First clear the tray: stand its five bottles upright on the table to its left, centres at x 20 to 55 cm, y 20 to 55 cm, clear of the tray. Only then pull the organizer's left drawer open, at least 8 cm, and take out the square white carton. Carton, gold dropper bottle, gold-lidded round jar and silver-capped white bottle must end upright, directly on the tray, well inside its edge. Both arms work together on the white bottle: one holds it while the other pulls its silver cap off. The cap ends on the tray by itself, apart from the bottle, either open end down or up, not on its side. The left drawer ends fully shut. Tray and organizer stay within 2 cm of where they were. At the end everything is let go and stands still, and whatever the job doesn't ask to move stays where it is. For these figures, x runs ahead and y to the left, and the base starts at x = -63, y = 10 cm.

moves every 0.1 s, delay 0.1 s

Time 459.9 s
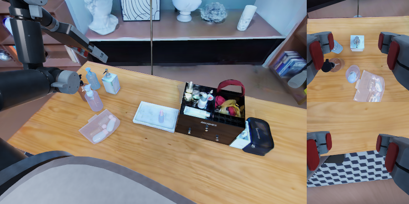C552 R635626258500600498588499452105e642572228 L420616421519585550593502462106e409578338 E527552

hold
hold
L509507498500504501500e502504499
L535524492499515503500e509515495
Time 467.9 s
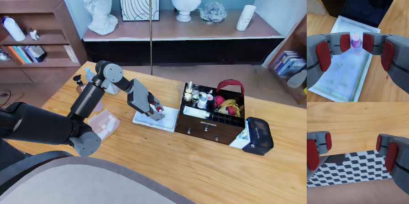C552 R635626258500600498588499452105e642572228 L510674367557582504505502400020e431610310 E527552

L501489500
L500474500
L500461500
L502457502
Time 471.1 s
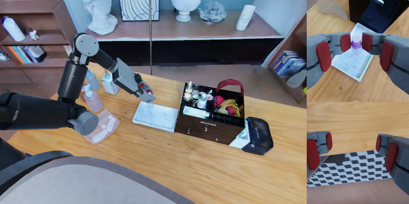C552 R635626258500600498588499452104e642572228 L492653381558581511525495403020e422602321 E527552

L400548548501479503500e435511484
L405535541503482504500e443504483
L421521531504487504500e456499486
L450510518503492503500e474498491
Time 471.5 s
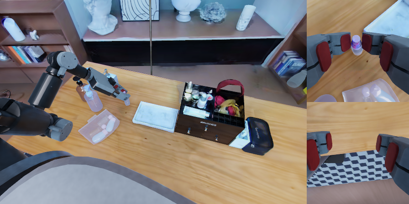C552 R635626258500600498588499452105e642572228 L453670401550582529552499414020e397607315 E527552

L481504506501497501500e490499496
L497501501
hold
hold
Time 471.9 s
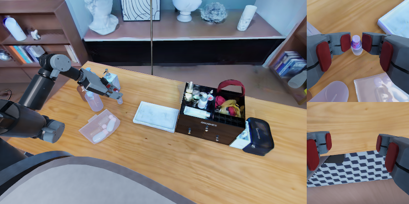C552 R635626258500600498588499452105e642572228 L444672404547582533556501417020e391606313 E527552

hold
hold
hold
hold
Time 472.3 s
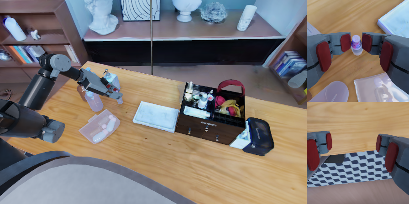C552 R635626258500600498588499452104e642572228 L444672404547582533556501417020e391606313 E527552

hold
hold
hold
hold
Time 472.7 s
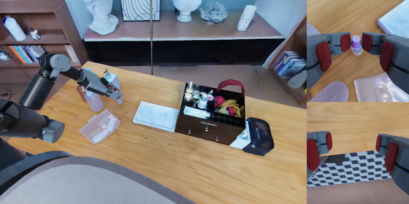C552 R635626258500600498588499452105e642572228 L444672404547582533556501417020e391606313 E527552

hold
L501504500
L502508501
L502509501
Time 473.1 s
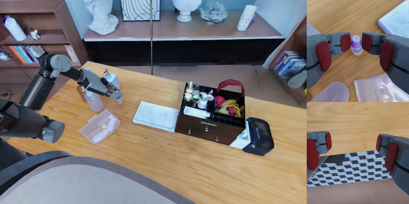C552 R635626258500600498588499452105e642572228 L445673404547582533556501417020e392606313 E527552

L502509500
L501507500
L500504500
L500503500
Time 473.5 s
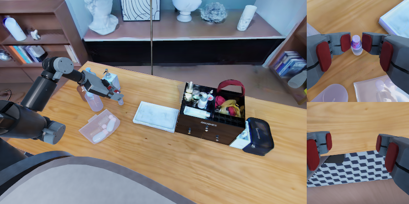C552 R635626258500600498588499452104e642572228 L445676404547582533556501417020e392607313 E527552

L501504500
L501502500500500500536
L500500499500500500535
L500499499500500500508
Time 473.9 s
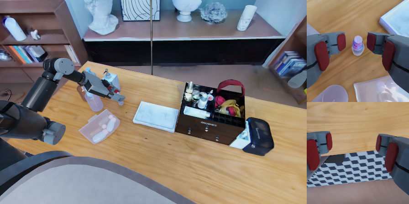C552 R635626258500600498588499452105e642572228 L445677404547582533556501417050e392607312 E527552

L499499500
L497492498
L494485496
L493483496
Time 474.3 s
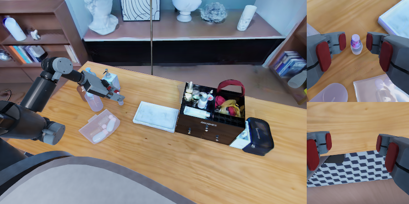C552 R635626258500600498588499452106e642572228 L444675403547582533555502417052e392607312 E527552

L492483496
L491468495500500500540
L489453493500500500540
L489448494501500500525
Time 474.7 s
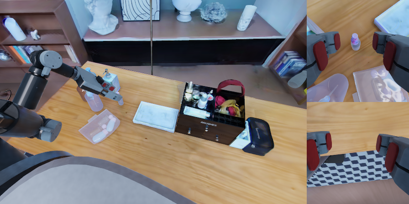C552 R635626258500600498588499452105e642572228 L440664400547582532555501416087e388604313 E527552

L489449495501500500513
L488449495
L488448495
L489447494
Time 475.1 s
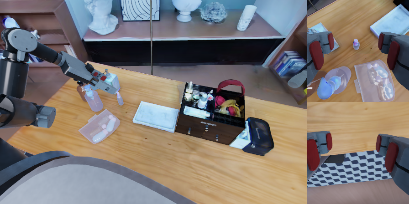C552 R635626258500600498588499452104e642572228 L435641396547582532555501416106e384596319 E527552

L489448494
L493470498
L498492502
hold
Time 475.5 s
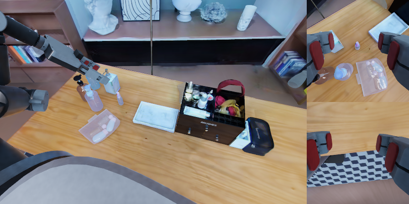C552 R635626258500600498588499452105e642572228 L432624395547582533555502417106e381587325 E527552

hold
hold
hold
hold
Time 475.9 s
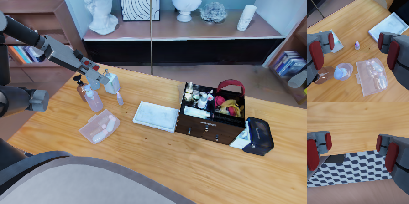C552 R635626258500600498588499452105e642572228 L432625395547582533555501417106e381587325 E527552

hold
hold
hold
hold
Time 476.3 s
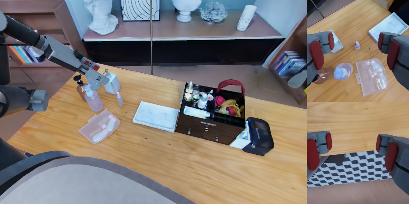C552 R635626258500600498588499452104e642572228 L432625395547582533555501417106e381587325 E527552

hold
hold
hold
hold
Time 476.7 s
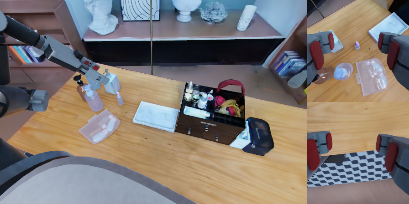C552 R635626258500600498588499452105e642572228 L432625395547582533555501417106e381587325 E527552

hold
hold
hold
hold
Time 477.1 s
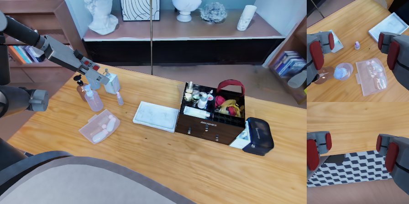C552 R635626258500600498588499452105e642572228 L432625395547582533555501417106e381587325 E527552

hold
hold
hold
hold
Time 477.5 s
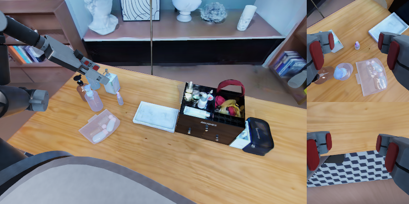C552 R635626258500600498588499452105e642572228 L432625395547582533555501417106e381587325 E527552

hold
hold
hold
hold
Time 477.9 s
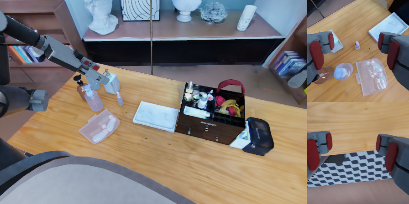C552 R635626258500600498588499452105e642572228 L432625395547582533555501417106e381587325 E527552

hold
hold
hold
hold
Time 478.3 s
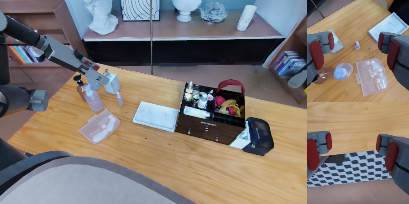C552 R635626258500600498588499452105e642572228 L432625395547582533555501417106e381587325 E527552

hold
hold
hold
hold
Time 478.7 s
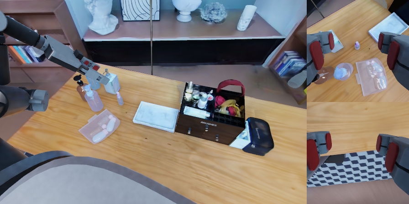C552 R635626258500600498588499452105e642572228 L432625395547582533555501417106e381587325 E527552

hold
hold
hold
hold
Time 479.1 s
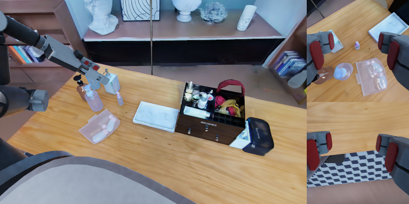C552 R635626258500600498588499452104e642572228 L432625395547582533555501417106e381587325 E527552

hold
hold
hold
hold
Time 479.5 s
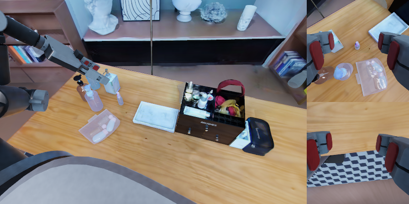C552 R635626258500600498588499452105e642572228 L432625395547582533555501417106e381587325 E527552

hold
hold
hold
hold
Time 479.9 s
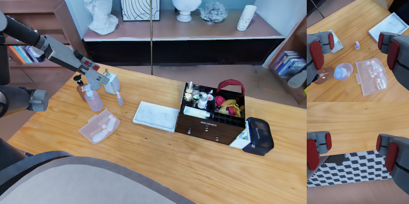C552 R635626258500600498588499452105e642572228 L432625395547582533555501417106e381587325 E527552

hold
hold
B501499494
B502498489
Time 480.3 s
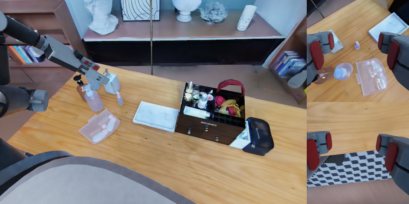C552 R635626258500600498588499452104e642572228 L432625395547582533555501417106e381587325 E527552

B503497485
B504496482
B504495480
B504495480
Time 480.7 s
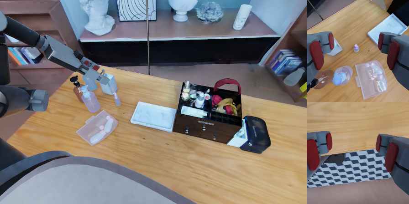C552 R636626257500600498587499451105e642572227 L434624397548582532554501416106e383587327 E527552

B504495479
B504495479
B504495479
B504495479
